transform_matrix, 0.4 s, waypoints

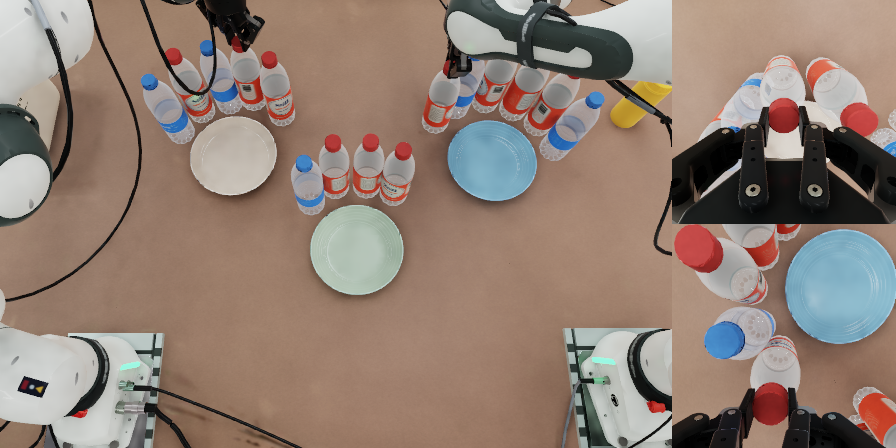R 559 -182 221, 1 -2 -100, -100 1 -1, 32. L 627 241 226, 1 1 -100, -48 -87 -2, 31. Camera -32 37 1048, 31 1 -95, -1 -100 -2
right matrix: -0.013 -1.000 0.008 0.559 -1.000 0.013 -0.020 -0.182 0.020 -0.008 -1.000 0.221; gripper: 0.032
left matrix: 0.875 -0.484 0.012 0.627 -0.485 -0.875 0.015 0.241 0.004 -0.019 -1.000 0.226; gripper: 0.031

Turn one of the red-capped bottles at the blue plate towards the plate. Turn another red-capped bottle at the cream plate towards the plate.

right matrix: -0.300 -0.954 -0.002 0.559 -0.954 0.300 -0.005 -0.178 0.006 0.000 -1.000 0.234; gripper: 0.000
left matrix: 0.906 0.423 0.003 0.626 0.423 -0.906 0.006 0.236 0.005 -0.004 -1.000 0.234; gripper: 0.000
